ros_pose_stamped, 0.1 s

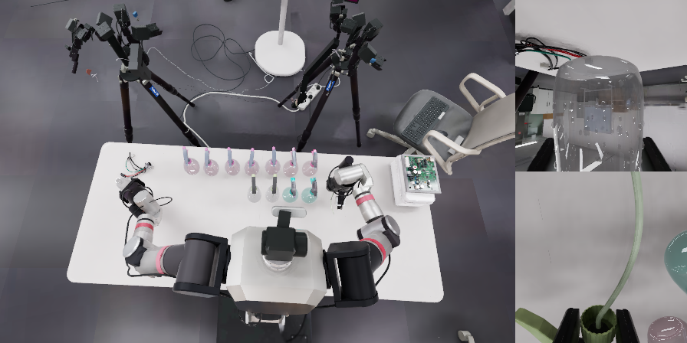R 372 -318 90, 2 0 -100, 4 100 0, 28. L 314 689 147, 46 71 -53, -85 53 -1, 66. Camera -6 52 1386, 32 2 -95, 5 -100 0
right_pose: {position: {x: 0.3724, y: -0.3179, z: 0.0897}, orientation: {x: 0.018, y: 1.000, z: -0.001, w: 0.008}}
right_gripper: {position: 0.0277}
left_pose: {position: {x: 0.3136, y: 0.6889, z: 0.1472}, orientation: {x: -0.424, y: 0.765, z: 0.231, w: 0.426}}
left_gripper: {position: 0.0658}

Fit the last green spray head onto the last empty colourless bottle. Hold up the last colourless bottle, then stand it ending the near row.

right_pose: {position: {x: 0.3729, y: -0.3189, z: 0.0985}, orientation: {x: 0.019, y: 1.000, z: -0.001, w: 0.008}}
right_gripper: {position: 0.0000}
left_pose: {position: {x: 0.3133, y: 0.6900, z: 0.1569}, orientation: {x: -0.422, y: 0.766, z: 0.232, w: 0.426}}
left_gripper: {position: 0.0254}
